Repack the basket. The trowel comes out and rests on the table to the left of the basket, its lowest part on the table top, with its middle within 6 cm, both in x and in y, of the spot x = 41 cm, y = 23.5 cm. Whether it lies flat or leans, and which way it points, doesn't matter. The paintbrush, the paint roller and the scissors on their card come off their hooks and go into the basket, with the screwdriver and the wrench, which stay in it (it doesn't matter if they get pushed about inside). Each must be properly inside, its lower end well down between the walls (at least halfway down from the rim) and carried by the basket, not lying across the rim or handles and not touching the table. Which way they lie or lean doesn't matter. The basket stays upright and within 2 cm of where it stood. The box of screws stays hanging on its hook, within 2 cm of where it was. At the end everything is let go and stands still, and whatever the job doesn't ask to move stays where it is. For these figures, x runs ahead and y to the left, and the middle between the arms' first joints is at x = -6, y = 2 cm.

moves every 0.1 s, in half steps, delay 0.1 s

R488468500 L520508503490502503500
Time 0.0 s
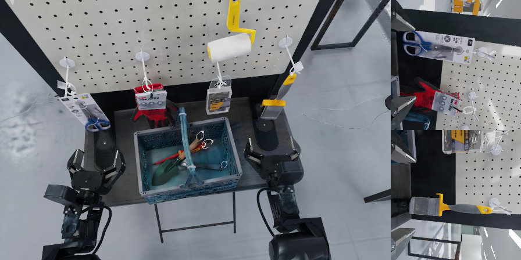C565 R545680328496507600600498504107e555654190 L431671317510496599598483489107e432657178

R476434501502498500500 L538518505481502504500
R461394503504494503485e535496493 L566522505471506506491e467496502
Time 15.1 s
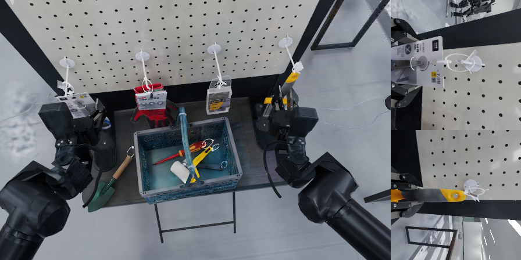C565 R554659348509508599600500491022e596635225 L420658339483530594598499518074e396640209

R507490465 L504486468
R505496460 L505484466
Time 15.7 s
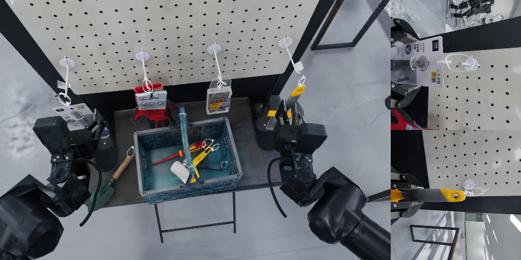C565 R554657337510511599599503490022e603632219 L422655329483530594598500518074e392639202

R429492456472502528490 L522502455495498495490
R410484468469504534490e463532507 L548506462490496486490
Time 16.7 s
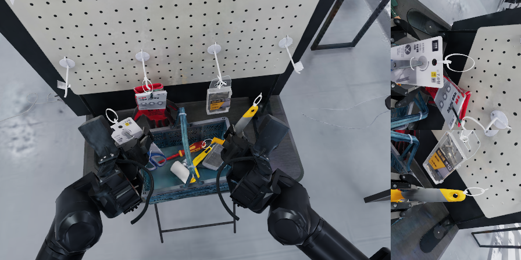C565 R520672324499558582588540473022e583645220 L453668319492564577590472533074e415650208

R495514495 L512504502
L502496502
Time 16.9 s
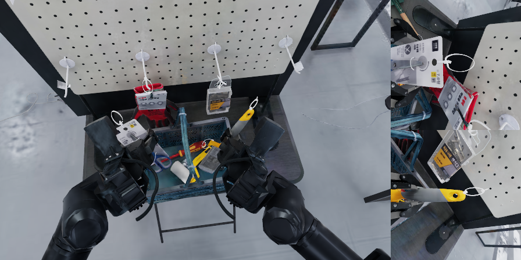C565 R519674323499560580587540471022e581646220 L455671319493566575589471534074e417651208

L502494502
L502494502
L502494502
L502496502
L502496502
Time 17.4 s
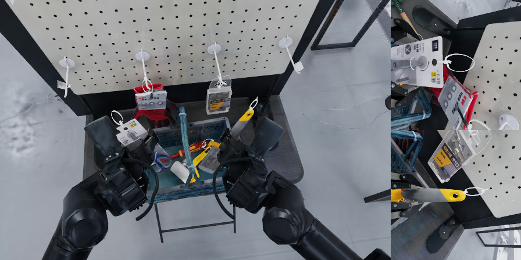C565 R519674323499560580587540471022e581646220 L455670319493566575589470534074e417651208

hold
hold
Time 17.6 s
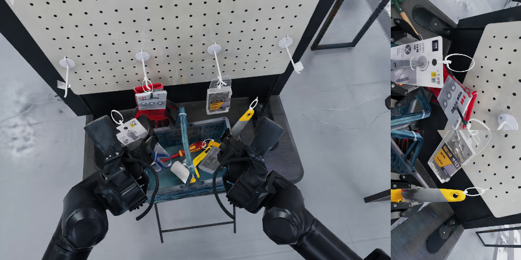C565 R519675323499560580587540471022e581646220 L456670320494566575589470534074e417651208

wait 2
R486532498495500505490 L504506501
R472562496488500511490 L508512499496500497490
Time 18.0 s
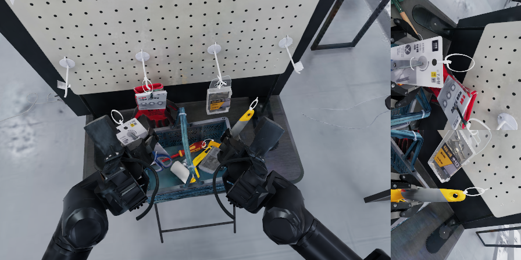C565 R518676324498561579586541471022e580646220 L456670320494566575589470534074e417651208

R456592494483496510490 L514522500495500495490
R450604497481494509490 L516526500495500495490
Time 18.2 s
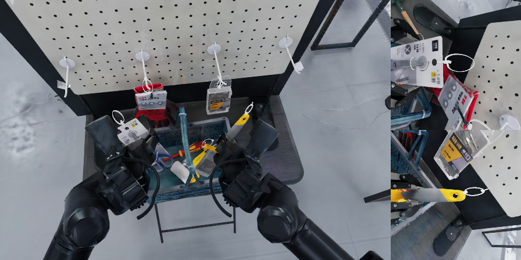C565 R514686323495566575585542469022e577648220 L457672320495567574589469535074e418651208

R457586508483488504490 L522534499493498493490
R467560518488484496490 L526540500491498491490e505498511
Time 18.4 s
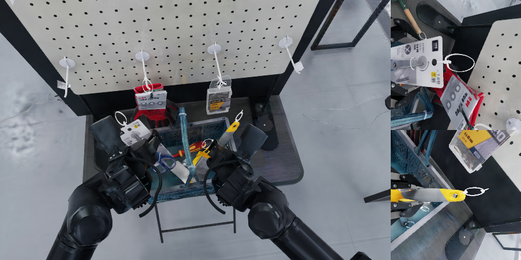C565 R509697322490571570585542469022e573648222 L458675320495569573588468536074e419651209

R478530529494474483490 L533550498487498490490e506496513
R478516529495464475490 L530554500487498492490
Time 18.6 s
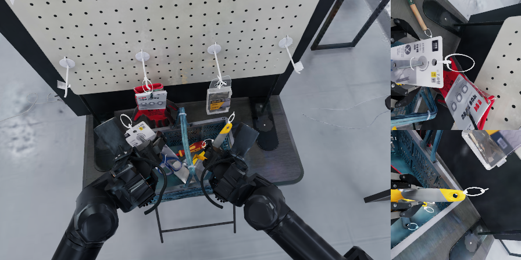C565 R506701324488574566590536476022e572647227 L462680320498572569586466538074e421651210

R486500530500458470490 L534558501485498488490
R494494527503458466490 L541562497486498486490
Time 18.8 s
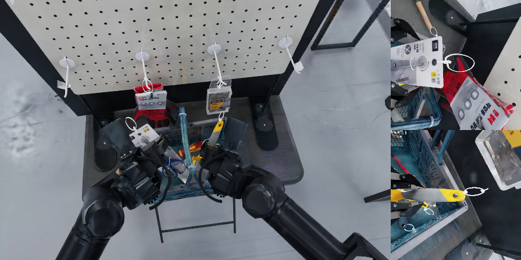C565 R505702326486576564595529486022e571645231 L464684320499574567585465540074e422651211

R497500520504462468490 L538568499484494488490
R498506516505466475490 L539572497480492487490e521494527
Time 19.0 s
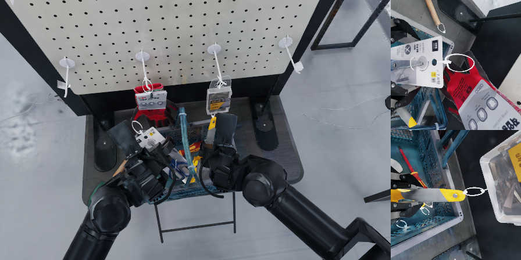C565 R504703327486577562598518500022e572642237 L467690320502578563582463543074e425652212

R499512510503474480490 L533576496475488489490e521488537
R501512510500482484490 L516580500472486496490
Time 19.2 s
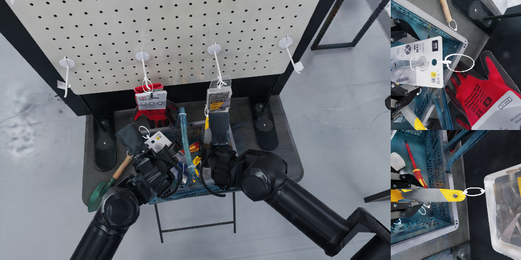C565 R504704328485578561599509512022e572640241 L471698319504583556578462550074e428651214

R499508510501488490490 L506568499472484500490
R497504510501490492490 L500556498474484500490
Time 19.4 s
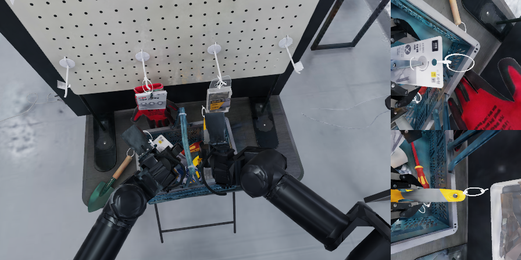C565 R504706329486578560598504517022e572638243 L472707319501588547575468558074e431650218

R497502506501494496521 L495538503482488502490e509480540
R497498506502498500521 L494530503486490502490e497478538
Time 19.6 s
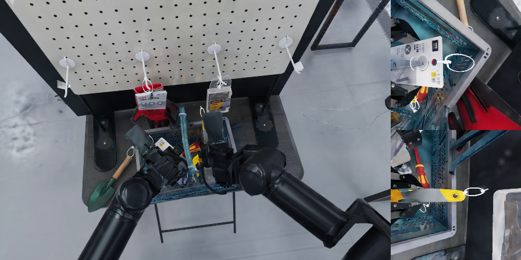C565 R504706329486579560598502520026e571638244 L473713318500593538570473566074e434648223

R499498504500500500516 L487518506491496505490
L485514504494496503490
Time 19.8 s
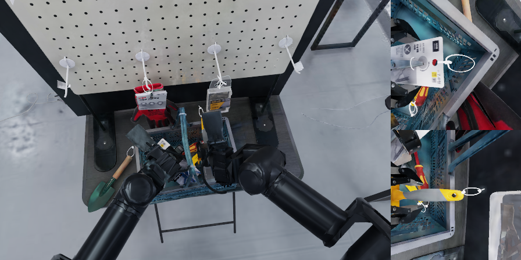C565 R504706330486579560598502520039e571638244 L472714319498594535570476568074e434647225

L494508501496498501515
L498506500498500502515e486492512
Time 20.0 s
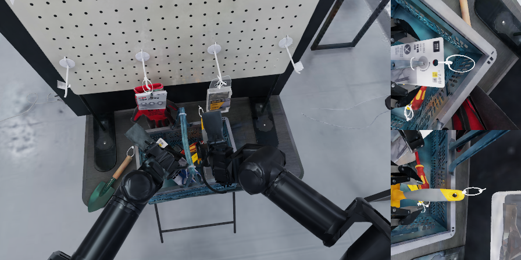C565 R504706329486579560598502520042e571638244 L471715319497594533569478569075e434646227

L498504500500500500512e485492510
L490502503
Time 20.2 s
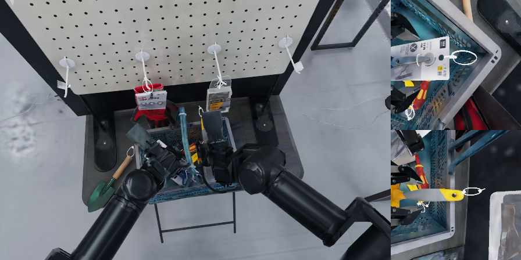C565 R504706330486579560598502520042e571637244 L472716319498594533569478569085e434645227

L492502499
L496502499
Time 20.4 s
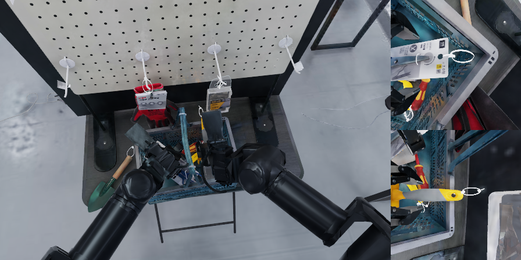C565 R504706330486579560598502520042e571637244 L471716319497594533569478569087e433645228

L498504498
L498504498
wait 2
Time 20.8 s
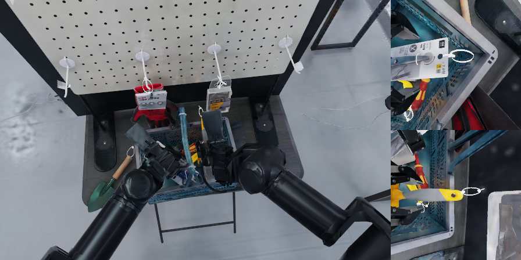C565 R504706330486579560598502520042e571637244 L471716319497594533569478569087e433645228

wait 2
R501488494 L503482494501500496500
R500478488 L508462489503498490500
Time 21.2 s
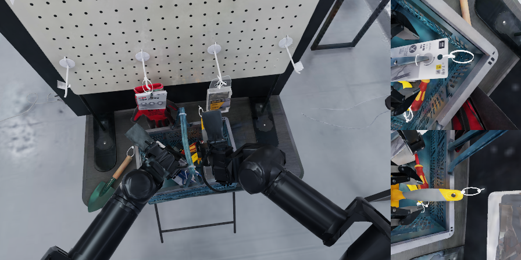C565 R504706330486579560598502520042e571637244 L471715319497594533569478569087e432645227

R501462480 L512446485509496481500
R504454472502500502500 L513440482510492473500e455514462
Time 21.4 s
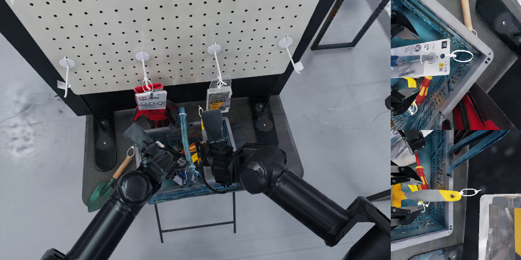C565 R504703328486579560598501520042e572637244 L473710318502594535567473569087e430646225

R515442466503500505500 L495428477509494481500e444508464
R526434459501500506500 L477414477509500493500
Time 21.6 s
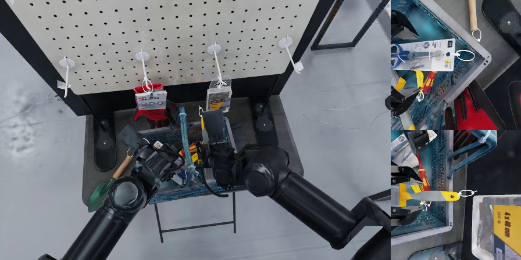C565 R504697325486578561598502520042e576637242 L474703316509592538562465570087e426647221

R536434460503500506500 L467412475513508506500
R539436465503500505500 L455418474518514517500
